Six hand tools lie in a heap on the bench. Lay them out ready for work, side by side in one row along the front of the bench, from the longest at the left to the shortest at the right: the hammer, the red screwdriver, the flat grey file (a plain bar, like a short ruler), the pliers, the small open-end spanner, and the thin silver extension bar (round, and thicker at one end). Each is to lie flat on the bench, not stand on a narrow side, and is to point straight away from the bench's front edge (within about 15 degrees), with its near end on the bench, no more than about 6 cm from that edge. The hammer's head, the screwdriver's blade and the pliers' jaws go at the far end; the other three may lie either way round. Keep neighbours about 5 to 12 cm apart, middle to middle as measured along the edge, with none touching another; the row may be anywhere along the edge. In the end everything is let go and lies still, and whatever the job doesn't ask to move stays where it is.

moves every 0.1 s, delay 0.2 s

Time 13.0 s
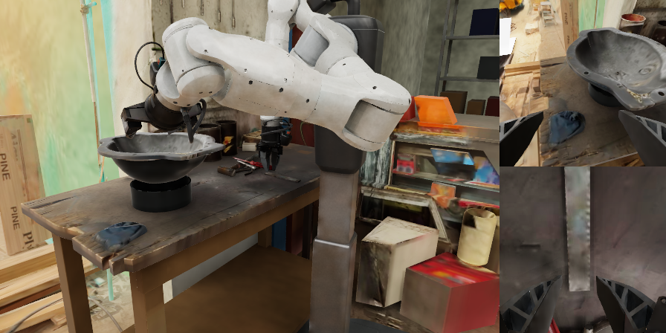C517 R522598572500600500435500424035e535458593 L453539439454558567583500556080e557522412

R499493500
R499497501
hold
hold
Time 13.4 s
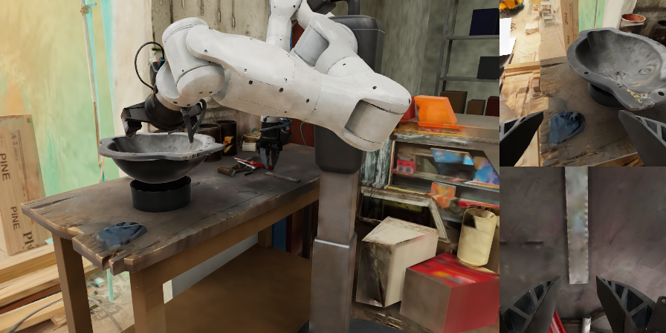C517 R522595572499600500435500424035e537456593 L453539439454558567583500556080e557522412

R499498503500498500500e501498500
R494497511500492502500e504496501
R488495521500485503500e507493502
R487493528501482503500e509491503
R489492531502482503500e509491503
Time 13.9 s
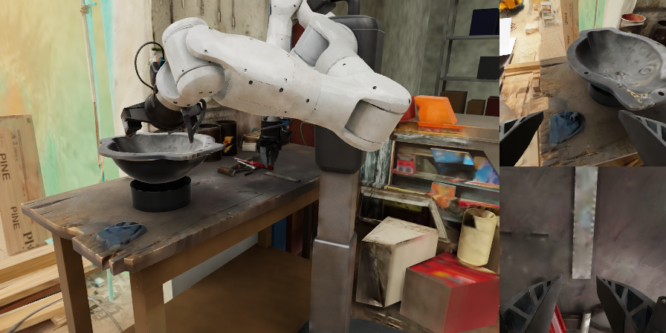C517 R521594575499600499443499418035e538454593 L453539439454558567583500556080e557522412

R495492528502485501500e509492503
R498494519502491500500e506494502
R498497508501497500500e503497501
R498499502
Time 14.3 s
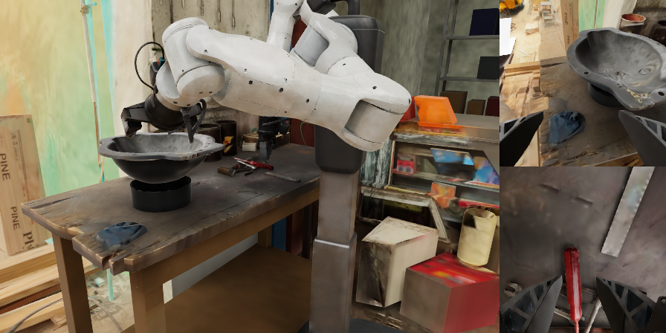C517 R518592586497600501465500406035e541452594 L453539439454558567583500556080e557522412

hold
hold
hold
hold
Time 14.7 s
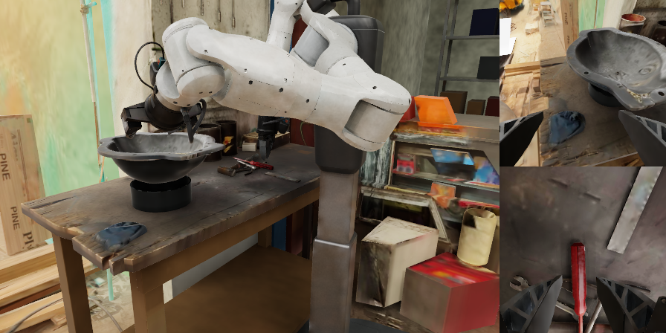C517 R518591588497600501466500406035e541451595 L453539439454558567583500556080e557522412

R500505500500499500500
R500510500
R501514500500498500500
R501515500
R502515499
R501514499
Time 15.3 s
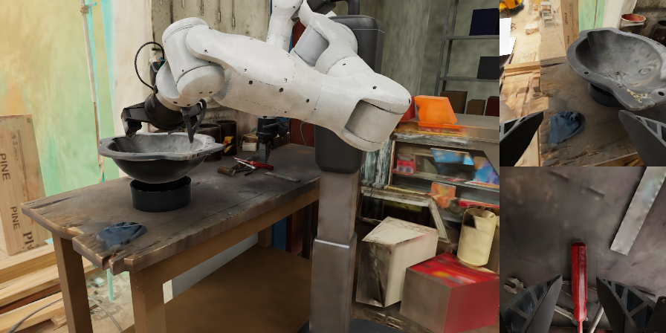C517 R517595588496600501468500405035e539454595 L453539439454558567583500556080e557522412

R501509499
R501506500
R501505500
R501504499500500500466
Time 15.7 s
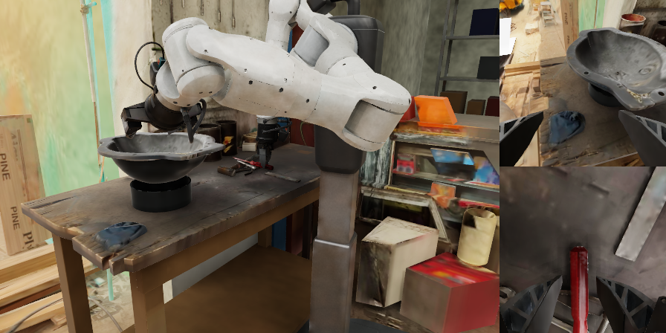C517 R517599588497600501468500405035e536458596 L453539439454558567583500556080e557522412

R500502499500500500466
R500501500500500500479
R500501500500500500484
R500501500500500500484
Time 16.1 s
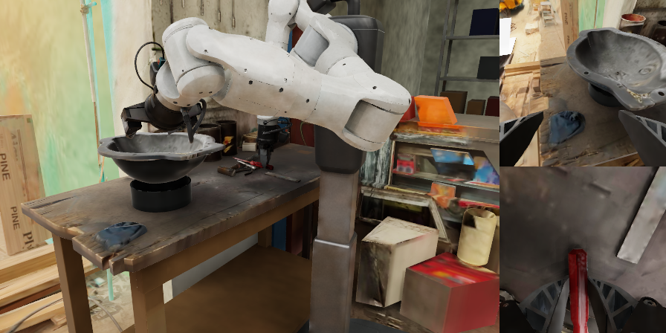C517 R518600588497600501468500405017e536459596 L453539439454558567583500556080e557522412

R500501500500500500484
R500496500
R500492500
R499488500
R499488499
R499487499
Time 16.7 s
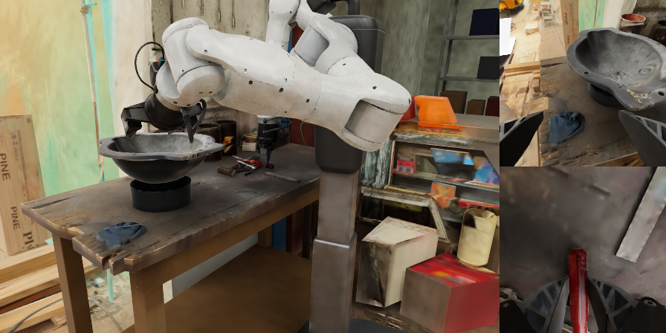C517 R518598588497600501468500405017e537457596 L453539439454558567583500556080e557522412

R499486500
R499485501
R499485500
R499490500
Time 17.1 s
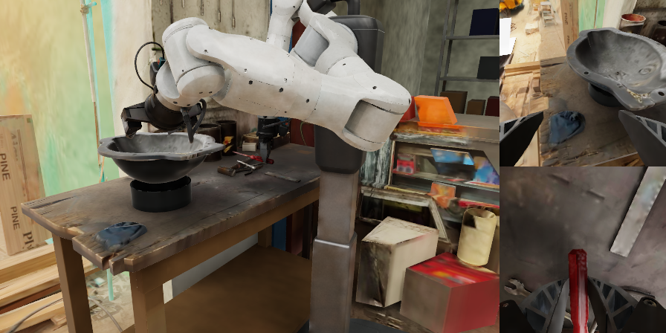C517 R518594588497600501468500405017e539453595 L453539439454558567583500556080e557522412

R499496500
hold
hold
hold
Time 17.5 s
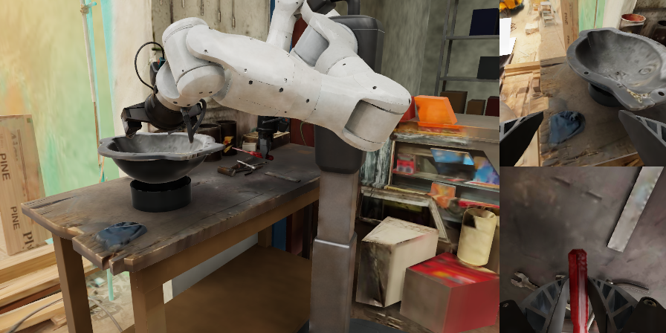C517 R518590588497600501468500405017e541451594 L453539439454558567583500556080e557522412

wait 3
R498502493e498502501
R496509476498504502490e493510503
R498516454496508502490e486521506
R508520438495512498490e481530508
R518518430495515495490e480536509
R529512431495516492490e482538509
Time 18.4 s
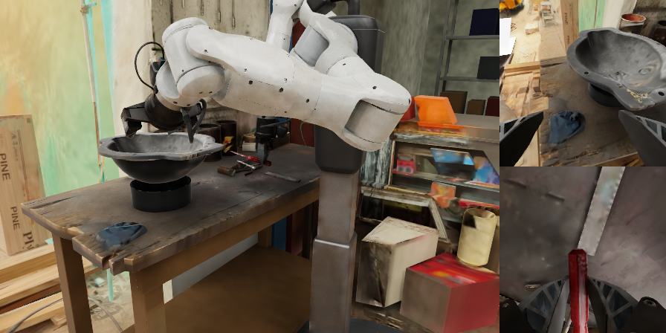C517 R515594575493600499459497409017e538456596 L453539439454558567583500556080e557522412

R537506438495515489490e485536508
R535501452497512489490e489530506
R524499470498507492490e493520503
R512500487498503496490e497509502
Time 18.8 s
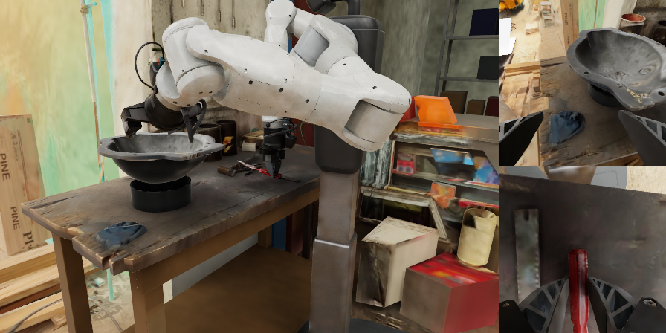C517 R524597552502600495441497420017e532468598 L453539439454558567583500556080e557522412

R503501497
hold
hold
hold
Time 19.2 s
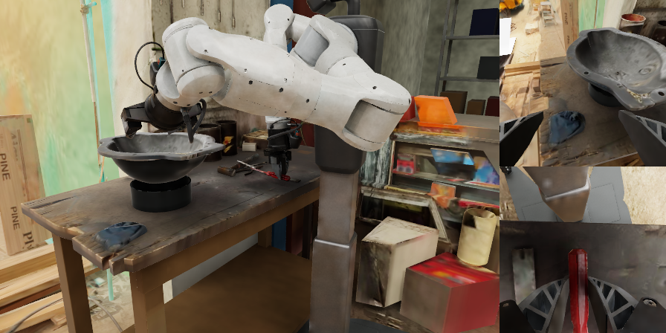C517 R530596545508599493435500424017e531473599 L453539439454558567583500556080e557522412

R501505499
R500509499
R501511500
R501510500
R501506500e495499490
R500505500e496497489
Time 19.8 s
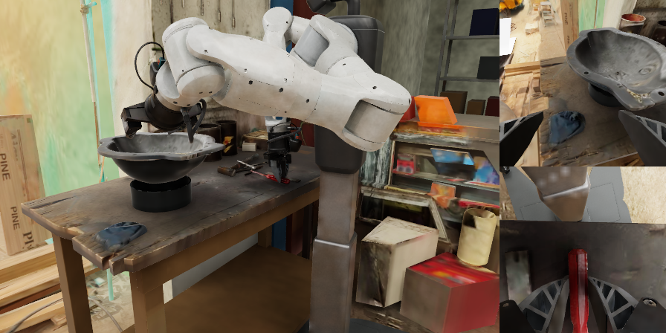C517 R530599544508599493435500424017e530475599 L453539439454558567583500556080e557522412

R499504501
R499503500501499500516
R500501499500499500516
R501501500500500500513
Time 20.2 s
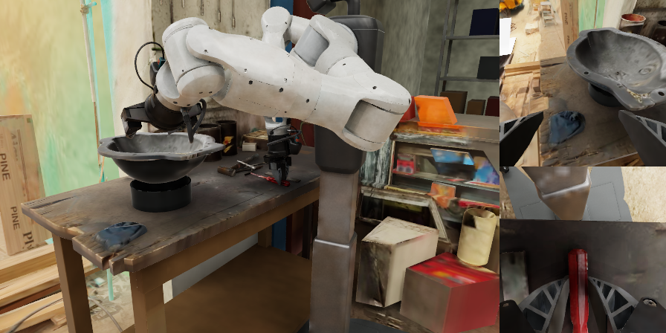C517 R530601545508599493435500424018e528475596 L453539439454558567583500556080e557522412

hold
hold
hold
hold
